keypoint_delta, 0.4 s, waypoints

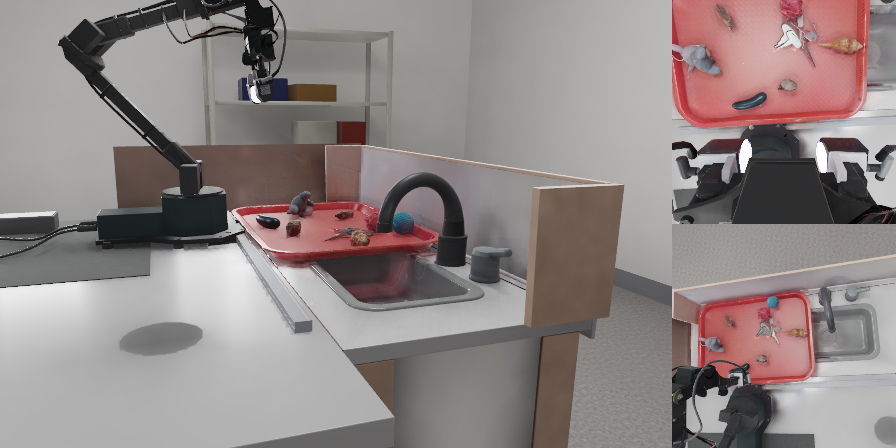R -126 -27 929, 13 99 -1, 28 -5 -96, 54. Camera 221, 0 20 98, 100 -1 0

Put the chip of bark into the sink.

R519524514493500491499501514
